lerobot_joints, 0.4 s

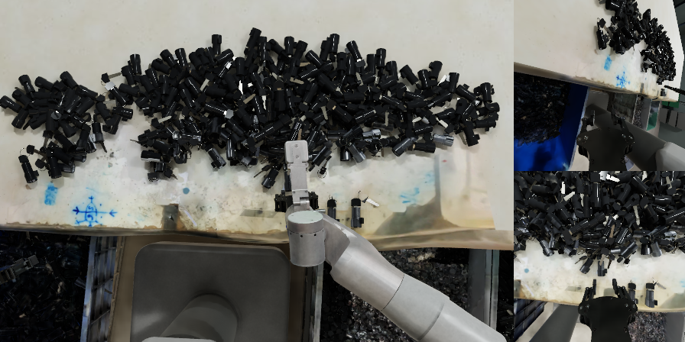R joints 44 63 -66 -125 127 33 -71, 353 -220 56, 34 3 -94, 9 -100 0, 39. L joints -43 120 96 -123 -114 22 -18, 200 347 52, 38 -49 -78, 20 -78 59, 42. Camera 299 -151 1292, 8 1 -100, 2 -100 -1
{"right_j1.pos": 44.0, "right_j2.pos": 62.7, "right_j3.pos": -65.9, "right_j4.pos": -125.1, "right_j5.pos": 126.8, "right_j6.pos": 33.4, "right_j7.pos": -70.7, "right_grip.pos": 56, "left_j1.pos": -43.2, "left_j2.pos": 119.8, "left_j3.pos": 96.2, "left_j4.pos": -122.9, "left_j5.pos": -114.1, "left_j6.pos": 21.9, "left_j7.pos": -18.2, "left_grip.pos": 60}

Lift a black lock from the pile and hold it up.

{"right_j1.pos": 47.3, "right_j2.pos": 62.4, "right_j3.pos": -69.1, "right_j4.pos": -124.6, "right_j5.pos": 127.5, "right_j6.pos": 32.5, "right_j7.pos": -70.3, "right_grip.pos": 57, "left_j1.pos": -43.3, "left_j2.pos": 120.2, "left_j3.pos": 95.7, "left_j4.pos": -123.0, "left_j5.pos": -114.0, "left_j6.pos": 22.3, "left_j7.pos": -18.5, "left_grip.pos": 61}
